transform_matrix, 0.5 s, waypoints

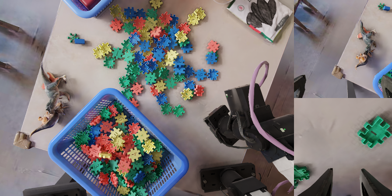R 205 -252 54, -15 11 -98, -87 -49 8, 31. L 270 352 314, 48 1 -88, -1 -100 -1, 90. Camera 350 -29 550, -7 -5 -100, -12 -99 6
right matrix: 0.474 -0.868 -0.147 0.205 -0.865 -0.490 0.109 -0.252 -0.166 0.075 -0.983 0.054; gripper: 0.031
left matrix: 0.879 -0.006 0.476 0.270 -0.011 -1.000 0.007 0.352 0.476 -0.012 -0.879 0.314; gripper: 0.090

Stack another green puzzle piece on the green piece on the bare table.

right matrix: 0.390 -0.921 0.022 0.253 -0.921 -0.390 0.007 -0.169 0.002 -0.022 -1.000 0.059; gripper: 0.056
left matrix: 0.879 -0.007 0.476 0.271 -0.011 -1.000 0.007 0.352 0.476 -0.012 -0.879 0.314
